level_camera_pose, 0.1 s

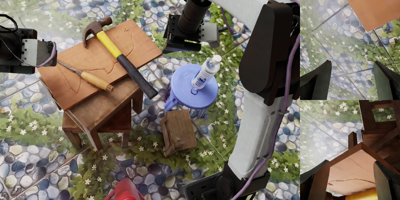R 139 541 422, -1 100 3, -10 3 -99, 57. L -279 533 330, 21 89 40, -1 41 -91, 54. Camera 589, 14 92 38, 99 -15 0
R535635356499600503490503401057 L430633332521589540499541409054

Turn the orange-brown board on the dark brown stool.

R535638355499600502490502401057 L431637331519592535495536407054
